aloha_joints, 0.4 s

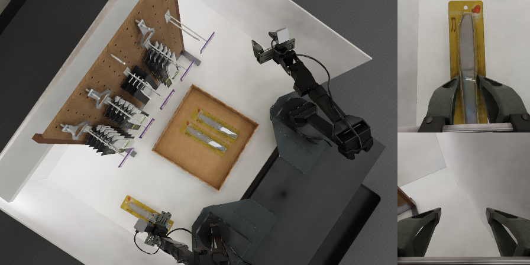R joints -29 -37 60 3 10 3, 288 -433 272, 75 -35 -56, -48 -87 -9, 68. L joints 39 -2 65 -71 17 101, 236 420 88, 44 2 -90, 8 -100 2, 28. Camera 251 54 1436, 3 -4 -100, -82 -57 0
[0.683, -0.041, 1.130, -1.244, 0.292, 1.770, 0.41, -0.514, -0.651, 1.050, 0.044, 0.170, 0.049, 1.00]

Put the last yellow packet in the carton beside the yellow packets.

[0.364, -0.122, 1.202, -1.373, 0.184, 1.624, 0.00, -0.514, -0.651, 1.050, 0.044, 0.170, 0.049, 1.00]
